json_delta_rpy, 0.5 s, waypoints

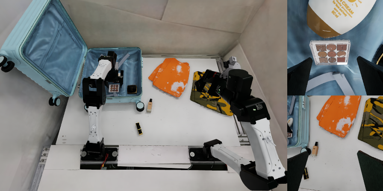R 252 -235 353, 87 16 -46, 1 -95 -31, 95. L 454 264 46, 15 1 -99, 2 -100 -1, 86. Camera -168 52 955, 51 1 -86, 0 -100 0

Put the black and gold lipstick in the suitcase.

{"right": {"position": {"x": 0.1, "y": -0.1, "z": 0.2}, "rotation": {"roll": 0.0, "pitch": -0.1, "yaw": 0.0}}, "left": {"position": {"x": -38.9, "y": -20.7, "z": 98.2}, "rotation": {"roll": 0.4, "pitch": -3.1, "yaw": 2.7}}}
